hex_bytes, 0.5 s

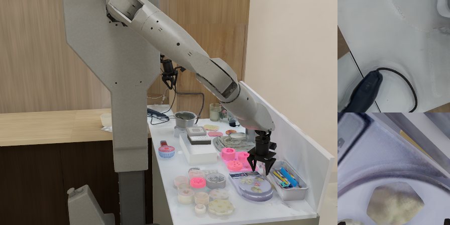R 401 838 1553, 2 100 2, 77 0 -63, 59. L 22 666 2290, 23 97 -6, -28 0 -96, 89. Base. Camera 918, 0 34 94, 100 0 0

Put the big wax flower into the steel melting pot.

7F280A8AF7FE8047FE595800800800800800800011800800800
